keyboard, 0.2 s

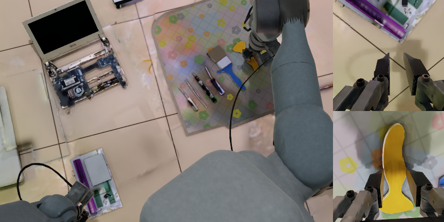R 313 1446 507, 0 100 0, -81 0 -59, 30. L -273 1321 -48, 0 100 0, 83 0 -56, 18. Camera 1467, 0 98 20, 100 0 0

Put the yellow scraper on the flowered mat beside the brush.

R> d1 f1 x30 L> x1
